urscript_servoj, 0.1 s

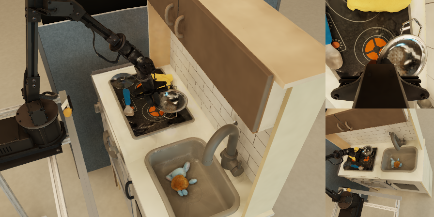R joints 8 16 35 -9 23 -60, 309 25 125, 27 -7 -96, 93 -24 27, 11. Camera 92 -622 775, 25 66 -71, 93 -36 0
servoj([0.1327, 0.2736, 0.6106, -0.1558, 0.4019, -1.0517])
rq_move(206)

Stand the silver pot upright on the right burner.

servoj([0.1834, 0.2407, 0.6624, -0.2010, 0.3871, -0.9821])
rq_move(255)
